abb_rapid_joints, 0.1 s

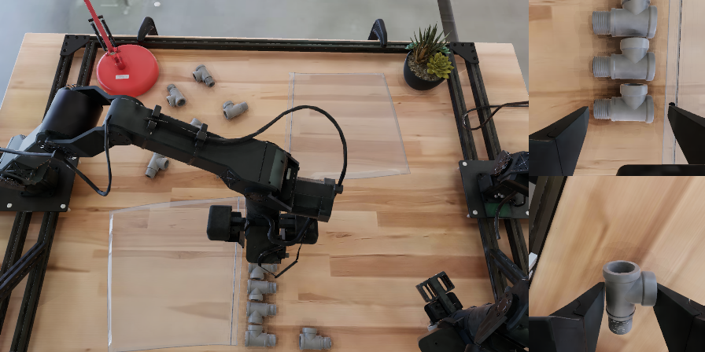R joints 59 104 66 -50 0 32, -273 -298 43, -3 0 -100, 89 46 -2, 35. L joints -10 134 109 -63 14 81, -121 13 39, -24 0 -97, 3 100 -1, 63. Camera -289 18 749, 39 -1 -92, 1 -100 1
T_ROB_R: MoveAbsJ [59.4,104.0,65.5,-50.3,0.1,32.1], vmax, fine, tool0;
T_ROB_R: g_MoveTo 35.2;
T_ROB_L: MoveAbsJ [-10.1,133.7,109.2,-63.0,13.5,80.9], vmax, fine, tool0;
T_ROB_L: g_MoveTo 63.0;

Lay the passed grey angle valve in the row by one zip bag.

T_ROB_R: MoveAbsJ [51.9,94.5,63.0,-49.0,1.0,42.2], vmax, fine, tool0;
T_ROB_R: g_MoveTo 0.0;
T_ROB_L: MoveAbsJ [-11.0,122.6,97.6,-53.5,11.5,85.8], vmax, fine, tool0;
T_ROB_L: g_MoveTo 62.6;
